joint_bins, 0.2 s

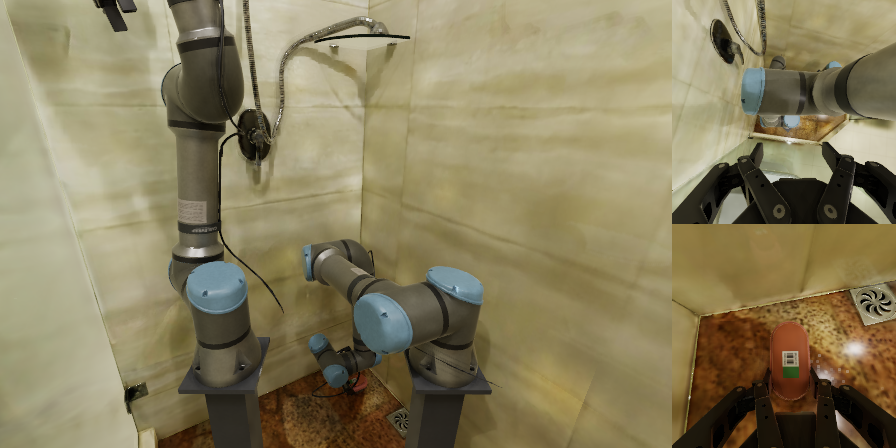R joints 113 10 92 -191 -116 92, 400 -62 26, 17 -43 -89, -93 -36 0, 53. L joints 40 -83 -19 -182 97 176, 41 357 1245, 6 -28 -96, -74 -66 15, 87. Camera -564 5 1112, 94 -1 -35, 0 -100 1

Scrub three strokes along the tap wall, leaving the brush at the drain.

128 129 131 128 124 134 37 128 128 128 128 128 128 255
